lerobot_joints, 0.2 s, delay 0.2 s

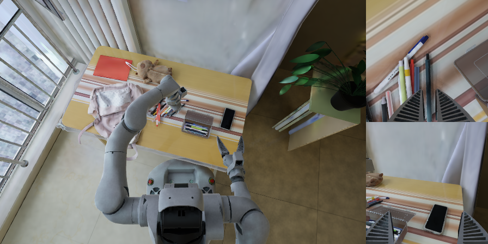R joints -128 3 9 -162 5 -16 6, 335 -265 198, 93 -1 -38, 0 -100 1, 119. L joints -39 2 118 -47 -94 62 -14, 577 29 29, 7 -8 -99, -75 -66 0, 21. Camera 52 2 1277, 33 -1 -94, -1 -100 1
{"right_j1.pos": -128.2, "right_j2.pos": 3.5, "right_j3.pos": 8.9, "right_j4.pos": -162.4, "right_j5.pos": 5.4, "right_j6.pos": -16.2, "right_j7.pos": 5.7, "right_grip.pos": 99, "left_j1.pos": -39.3, "left_j2.pos": 2.5, "left_j3.pos": 118.1, "left_j4.pos": -47.3, "left_j5.pos": -93.7, "left_j6.pos": 62.3, "left_j7.pos": -14.4, "left_grip.pos": 18}

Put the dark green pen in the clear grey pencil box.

{"right_j1.pos": -128.2, "right_j2.pos": 3.5, "right_j3.pos": 8.9, "right_j4.pos": -162.4, "right_j5.pos": 5.4, "right_j6.pos": -16.2, "right_j7.pos": 5.7, "right_grip.pos": 99, "left_j1.pos": -38.3, "left_j2.pos": 1.9, "left_j3.pos": 118.4, "left_j4.pos": -46.2, "left_j5.pos": -93.3, "left_j6.pos": 61.6, "left_j7.pos": -14.8, "left_grip.pos": 19}
